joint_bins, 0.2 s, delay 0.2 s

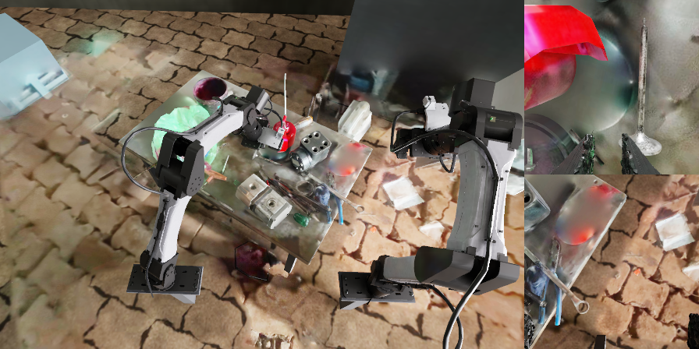R joints -12 77 99 -84 -6 -12, 275 -349 305, 48 0 -88, 1 -100 0, 94. L joints -29 130 115 -54 9 81, 448 37 84, 22 -31 -93, -89 32 -32, 20. Camera -172 25 876, 53 1 -85, 3 -100 1

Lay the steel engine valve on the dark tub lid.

128 128 128 128 128 128 255 128 128 128 129 127 128 52
